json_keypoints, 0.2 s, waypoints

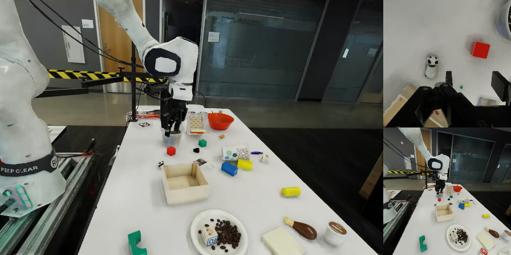R 407 177 136, -9 10 -99, 66 75 1, 56. Camera 351 -505 463, 18 90 -40, 98 -16 9
{"arm": {"points": [418.0, 165.8, 254.7, 381.9, 148.8, 135.4, 431.5, 205.7, 136.1]}}

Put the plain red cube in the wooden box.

{"arm": {"points": [426.8, 187.1, 224.4, 388.7, 174.3, 105.1, 442.4, 228.1, 106.4]}}
